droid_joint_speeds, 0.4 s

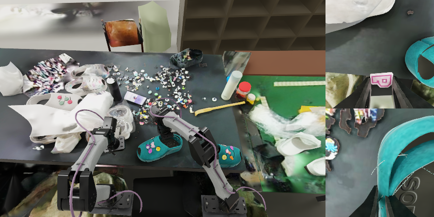R joints 43 135 114 -72 6 115, 339 10 66, 3 -11 -99, -95 -31 0, 6. L joints 0 77 49 -53 6 -12, 240 261 108, 15 -11 -98, 19 -97 14, 25. Camera -93 17 1007, 55 2 -83, 4 -100 0

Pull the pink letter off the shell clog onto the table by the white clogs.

[0.00, 0.00, 0.00, 0.00, 0.00, 0.00, 1.00, 0.34, -0.10, -0.42, 0.45, -0.05, 0.55, 1.00]
